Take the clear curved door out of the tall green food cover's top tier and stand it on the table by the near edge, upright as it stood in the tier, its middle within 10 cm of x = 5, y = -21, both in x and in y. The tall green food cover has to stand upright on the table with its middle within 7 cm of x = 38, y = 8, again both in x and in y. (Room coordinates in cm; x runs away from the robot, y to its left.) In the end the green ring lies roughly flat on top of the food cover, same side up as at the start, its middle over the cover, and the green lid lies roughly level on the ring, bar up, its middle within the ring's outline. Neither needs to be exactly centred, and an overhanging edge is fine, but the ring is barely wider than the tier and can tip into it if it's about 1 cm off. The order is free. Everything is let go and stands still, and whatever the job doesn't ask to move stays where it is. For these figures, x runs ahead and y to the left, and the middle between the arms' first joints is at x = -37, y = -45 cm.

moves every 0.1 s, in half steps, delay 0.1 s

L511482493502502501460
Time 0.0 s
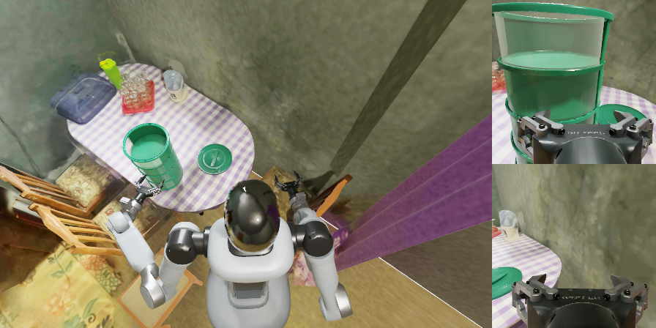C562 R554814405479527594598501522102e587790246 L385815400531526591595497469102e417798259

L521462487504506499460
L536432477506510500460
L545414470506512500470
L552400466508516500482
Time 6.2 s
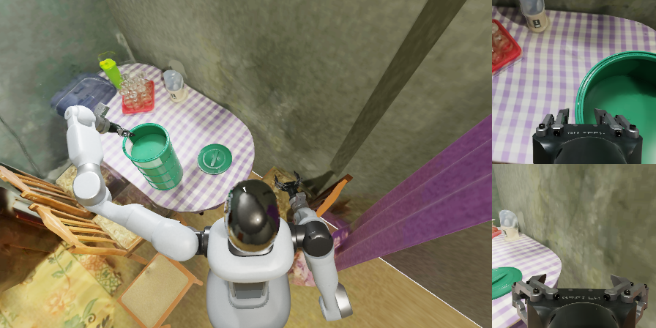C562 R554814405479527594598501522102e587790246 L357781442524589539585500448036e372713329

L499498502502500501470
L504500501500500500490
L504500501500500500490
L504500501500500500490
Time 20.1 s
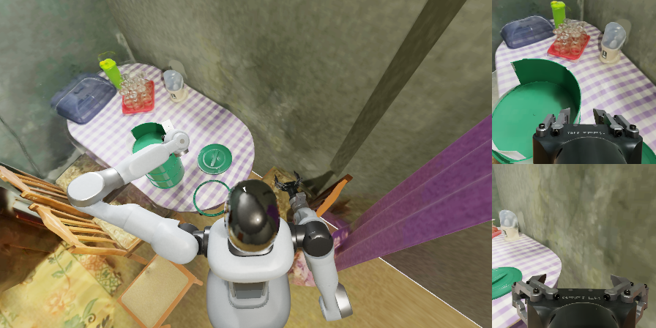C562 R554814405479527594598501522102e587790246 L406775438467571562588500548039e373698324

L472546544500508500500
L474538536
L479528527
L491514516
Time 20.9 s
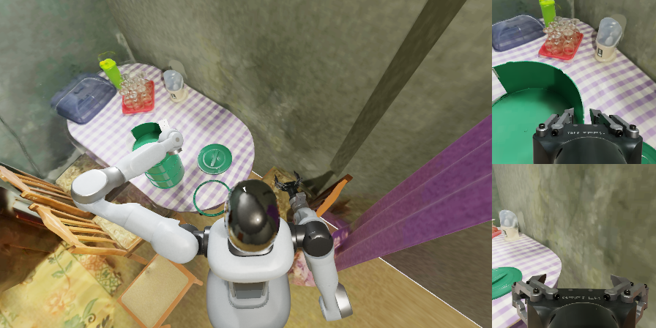C562 R554814405479527594598501522102e587790246 L401784446470571563590500543017e373701327

L500500500500500500493
hold
hold
hold
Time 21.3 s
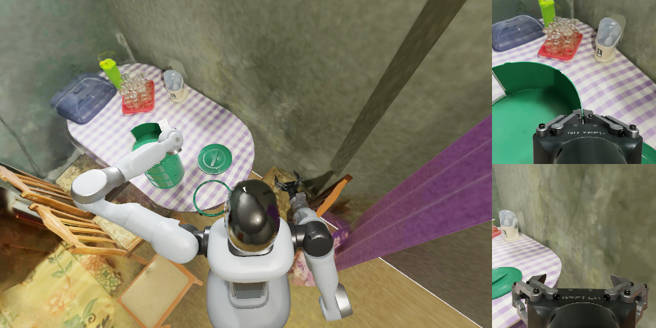C562 R554814405479527594598501522102e587790246 L401784447470571563591500542003e373701327

L498486499
L498472499
L499454504e495504490
L502436509e495504490
L505432512
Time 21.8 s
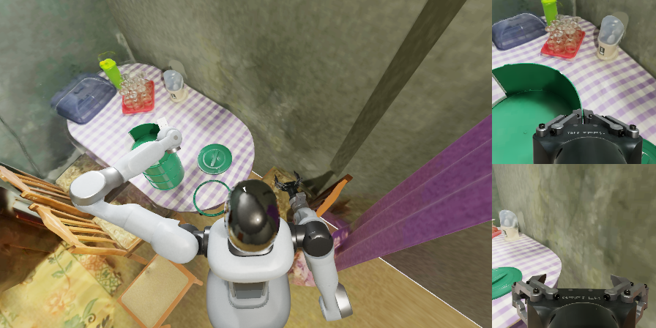C562 R554814405479527594598501522102e587790246 L400781445470573561590501543003e373701325

L503438511
L501458511
L501472511
L503482509
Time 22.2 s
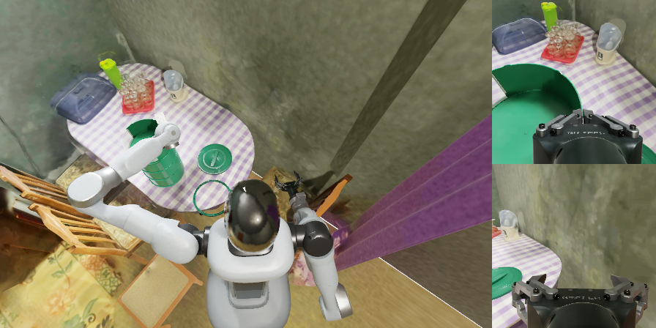C562 R554814405479527594598501522102e587790246 L401774445470573562590501543003e372700324

L503482509
L502482509
L502482509
L502484509
L501490504
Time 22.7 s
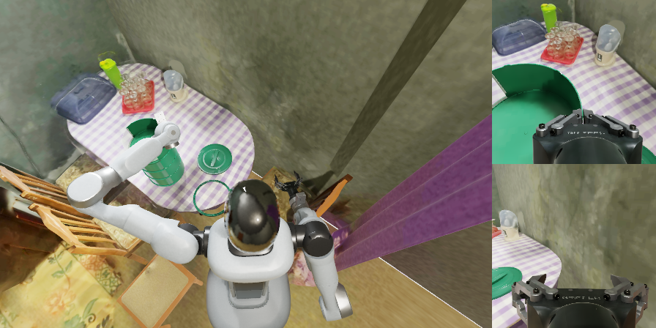C562 R554814405479527594598501522102e587790246 L401772446470572563590500543003e372700324

L501494502
hold
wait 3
L497500516500498500497
L494500534500496500497
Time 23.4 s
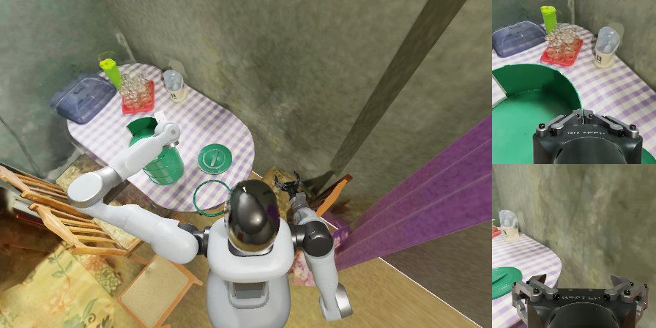C562 R554814405479527594598501522102e587790246 L401771447470572563590500543003e373700325

L486502554500494500497
L480502565500492500497
L479502569500490500497
L479502569500490500497e527514556
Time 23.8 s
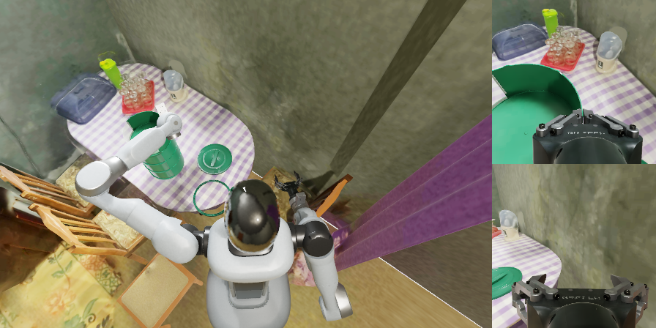C562 R554814405479527594598501522102e587790246 L399771458467571562589501546003e378697334

L477502570498490499497e526524554
L475502570499490498497
L475500570501490498496
L475502570500490500496
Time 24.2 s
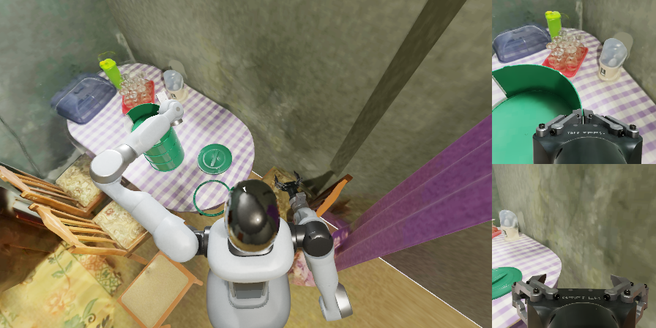C562 R554814405479527594598501522102e587790246 L396771473464572560586501551004e385700345

L474502567500490500496
L474506567500492500496e537536551
L471512569500492500496e541544552
L473516561501490498496
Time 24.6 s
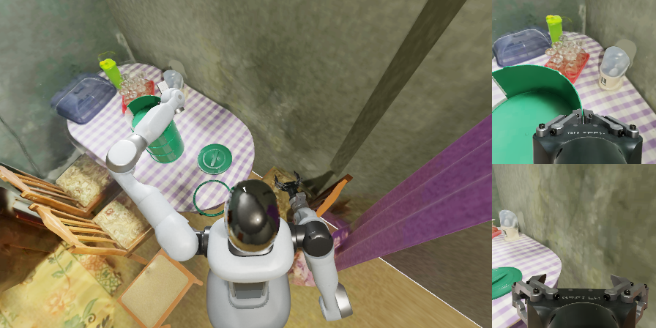C562 R554814405479527594598501522102e587790246 L393772487461571558584501555004e394703356

L477526547501492498496
L479536535
L482530518
L490524514
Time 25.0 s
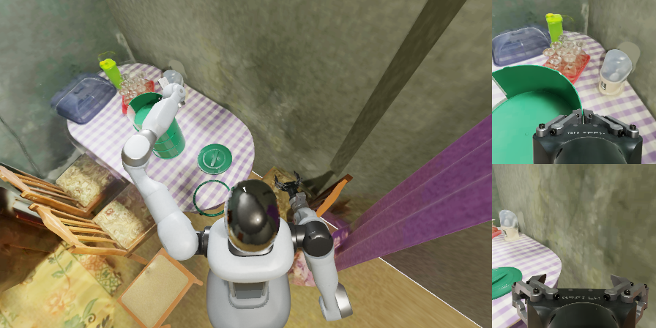C562 R554814405479527594598501522102e587790246 L391777497460572557582500558004e402709364

L497524518
L500528513e512524514
L500520508e510520509
L500512506
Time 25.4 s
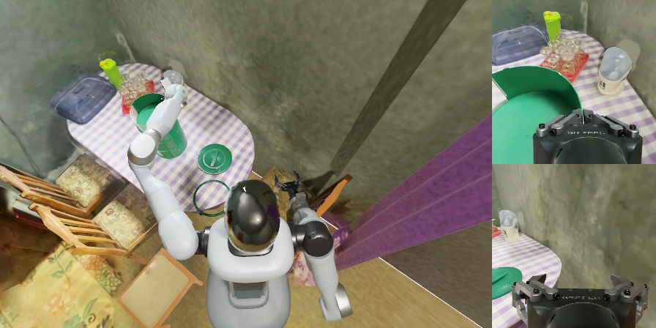C562 R554814405479527594598501522102e587790246 L392781500460572557582500558004e405712367

L507514506
L507516506
L501512502
L501512502
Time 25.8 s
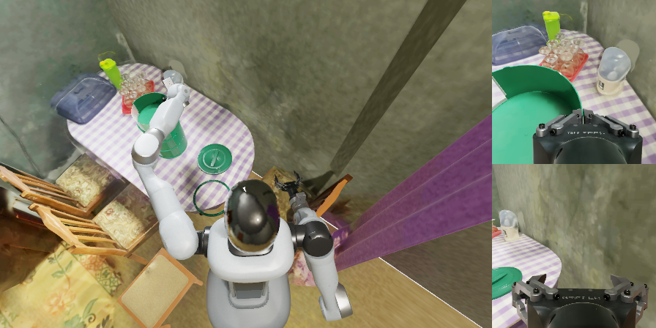C562 R554814405479527594598501522102e587790246 L394782502459571557581500558004e408713369

L503514503
L507516504
L502514501
L496510499
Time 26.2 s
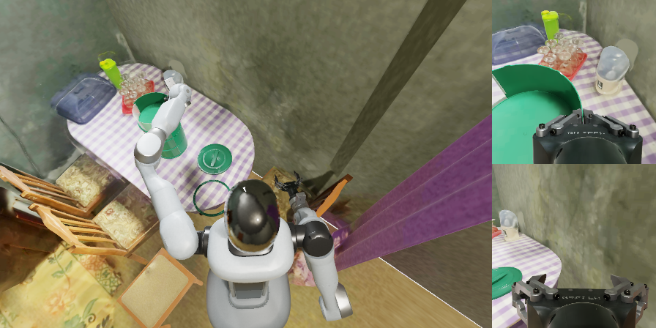C562 R554814405479527594598501522102e587790246 L395783503459571557581500558003e409714370

L496510499500500500540
L497510497500500500540
L497512495498500499532
L498514493496500499513
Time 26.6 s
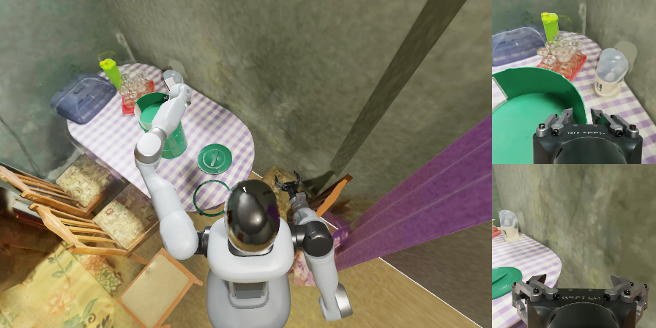C562 R554814405479527594598501522102e587790246 L395782503459571558581500558035e409714370

L497512495
L499510498
L501506498
hold
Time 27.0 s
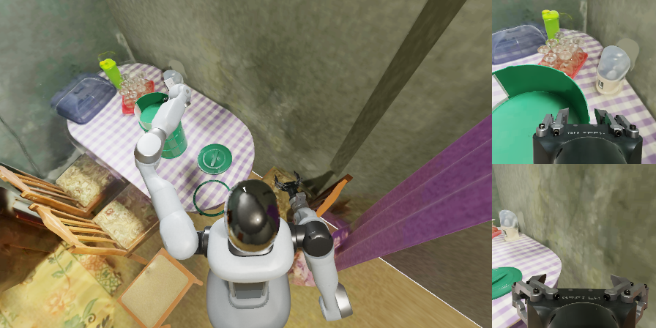C562 R554814405479527594598501522102e587790246 L395784502459571557581500558043e409714370

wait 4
L500498500
L500496500
L504472493
L506448487
L494442473502508501500
L480452461500518500500
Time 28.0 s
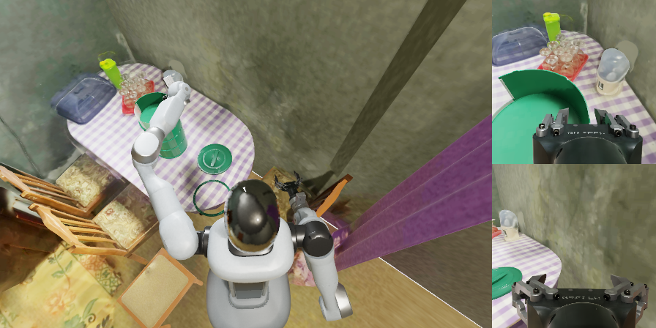C562 R554814405479527594598501522102e587790246 L395777500459571557582501557043e406711367

L463474449500518500500
L463488449500516500500
L464498447498516499500
L461496451500514500500
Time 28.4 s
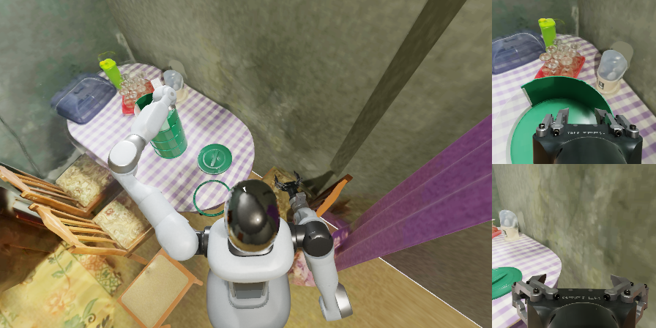C562 R554814405479527594598501522102e587790246 L387772491466571561588500548043e391706355

L457498449500512500500
L457502447498512499500
L455500449500510500500
L454502451500510500500
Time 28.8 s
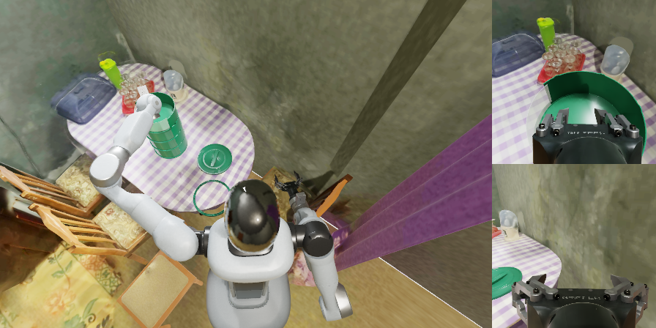C562 R554814405479527594598501522102e587790246 L376771480472572564592500540043e380707342

L459504454500510500500
L475500472
L482500478500504500500
L484500478500506500500
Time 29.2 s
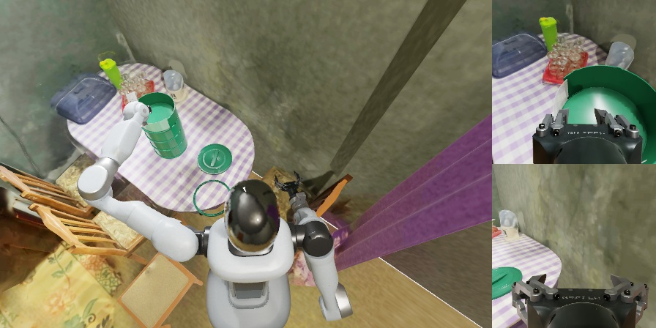C562 R554814405479527594598501522102e587790246 L369772472475572565594500535043e374708332

L474502475e488492471
L483502480500504500500e494486477
L488498486
L483502487
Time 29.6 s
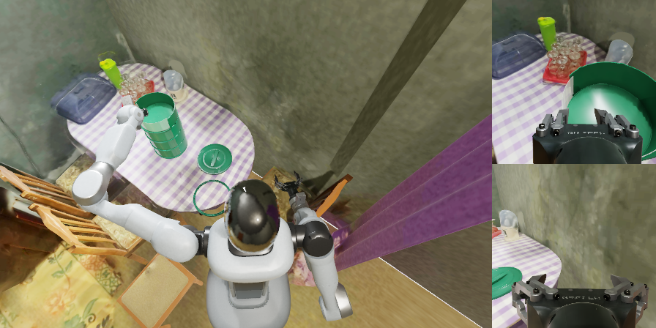C562 R554814405479527594598501522102e587790246 L365772468477572566595500532043e372707327

L491500489500502500500
L491500489
L488500490500502500500e499484489
L490502491e501480490
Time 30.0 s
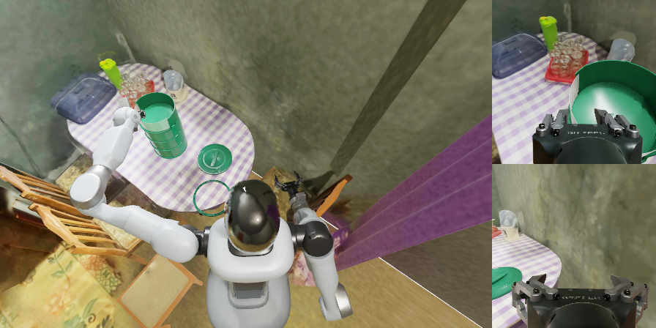C562 R554814405479527594598501522102e587790246 L363772466478572566595500531043e371708325

L493498494
hold
hold
hold
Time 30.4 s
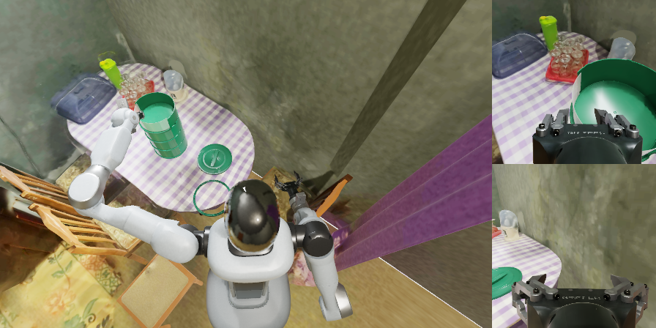C562 R554814405479527594598501522102e587790246 L362772465478572566595500531043e371705324

hold
L493506510
L484512518500496500500
L471526533499492502500
L464536543499492502500
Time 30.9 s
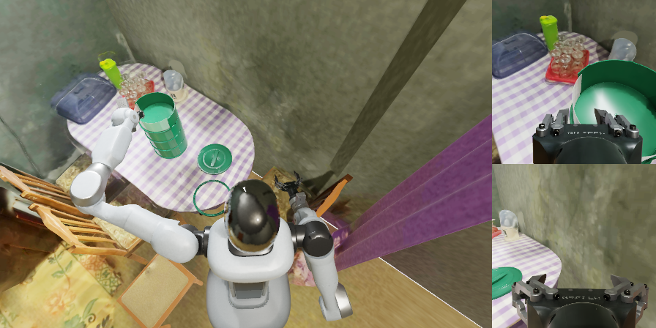C562 R554814405479527594598501522102e587790246 L360774468478572566595500532043e372705327

L461540545499492502500
L464532535500494500500e526494545
L475524528e523494536
L479510513
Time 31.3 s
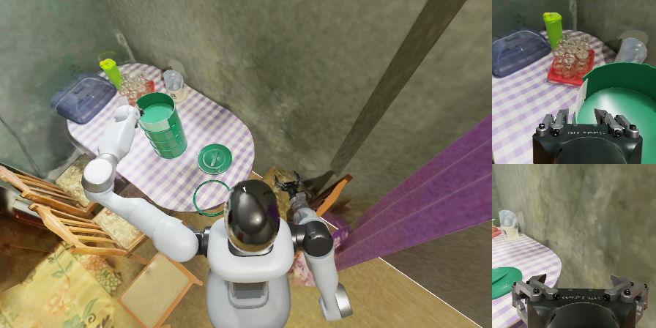C562 R554814405479527594598501522102e587790246 L356781476476572565594500535043e377705337

L491502503
L498500501500500500460
L498500501500500500460
L498500499499500502469
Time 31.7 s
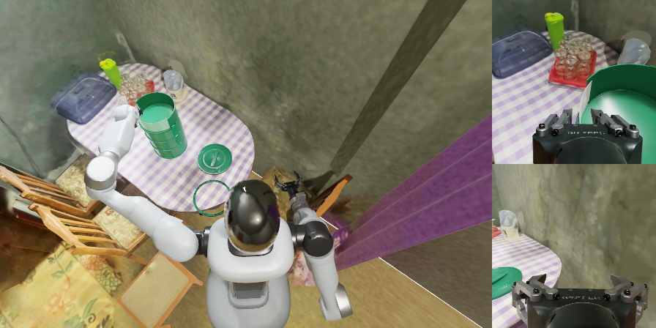C562 R554814405479527594598501522102e587790246 L354782477475572565593500536021e378705339

L500500500499500502488
hold
hold
hold
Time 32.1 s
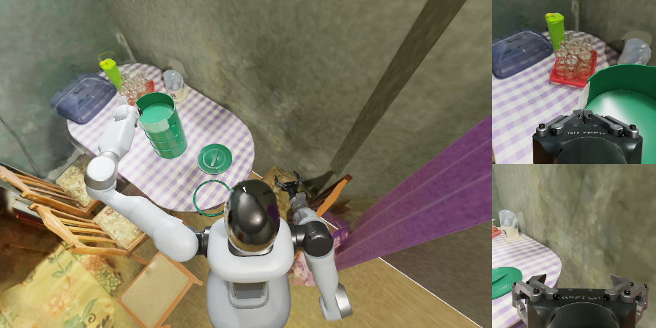C562 R554814405479527594598501522102e587790246 L354782477475572565593501536002e379704339

L500498500
hold
L500480500
L500462500
L501434504
L501418502e509464492
L500422506e510464495
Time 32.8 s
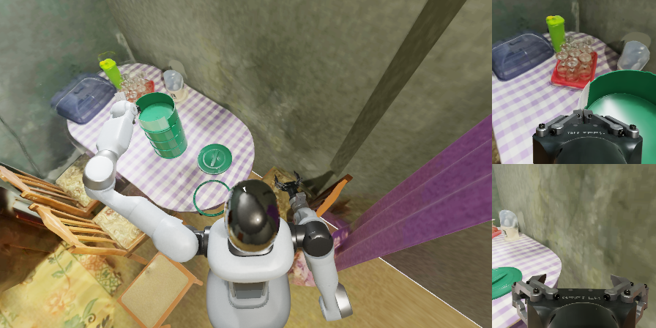C562 R554814405479527594598501522102e587790246 L354774477475572564593501535002e379702338

L497442503
L496476499
L498488501
hold
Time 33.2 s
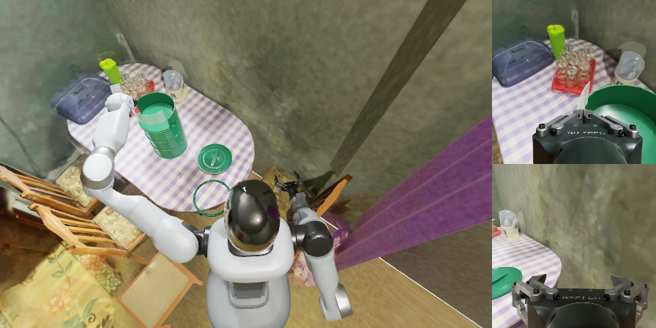C562 R554814405479527594598501522102e587790246 L354764477475572565594501535002e380697337

hold
L490494484
L479488466
L474486446
L481484440501504498498
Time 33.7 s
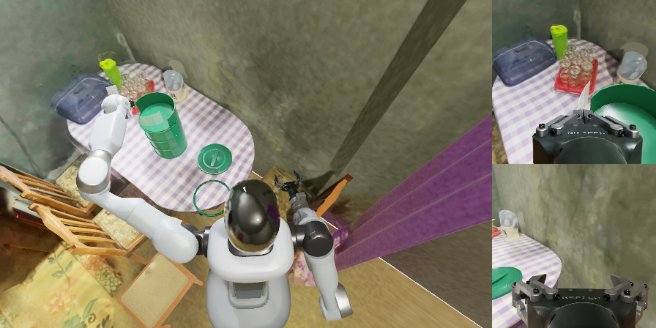C562 R554814405479527594598501522102e587790246 L351763472474572565593501536002e377697332

L483482438e474494434
L520482454500514500498e482488442
L558478467500524500498
L566482474501524498498
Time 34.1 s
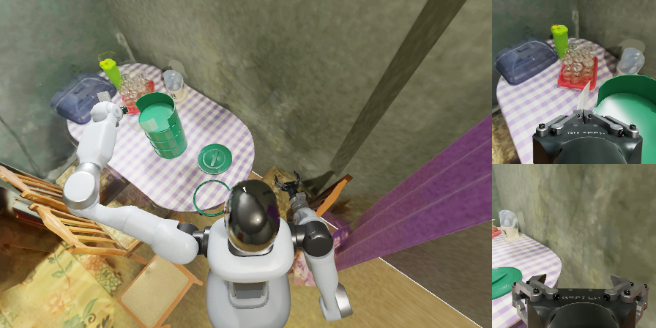C562 R554814405479527594598501522102e587790246 L350759461479572567596501529002e372696320

L566484482501522498498
L572488490500524500498e509468484
L575486493499524502498
L571488492500522500498
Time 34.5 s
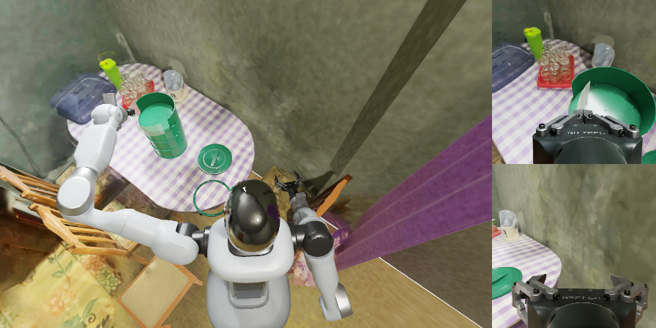C562 R554814405479527594598501522102e587790246 L364755458491571569599500513002e372692314

L576490491500524500498
L574490491500524500498e511472493
L574500491500524500498e513470498
L572508490500524500498
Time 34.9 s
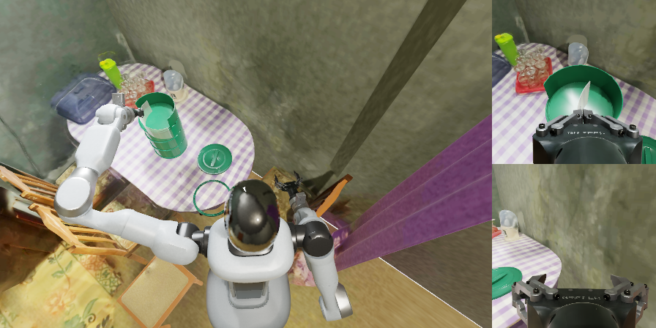C562 R554814405479527594598501522102e587790246 L379753457502571570600501496002e373689313

L571514488498524499498
L570520490500526500498
L568528489500526500498e513480506
L567536487499524498498e517474512
